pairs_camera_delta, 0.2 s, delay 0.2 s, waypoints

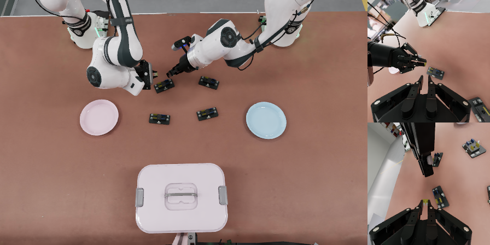R -139 -225 1072, 47 -21 85, 8 98 20, 16. L -57 -217 1021, -59 16 79, 64 -51 58, 18. Camera 1034, -2 -35 -94

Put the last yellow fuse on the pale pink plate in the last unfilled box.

R: position x=+10 y=+25 z=-21 rotation rx=-2.3 ry=+12.1 rz=-19.5 grip=-16 | L: position x=-18 y=+3 z=+4 rotation rx=+0.6 ry=+0.1 rz=-1.0 grip=-1
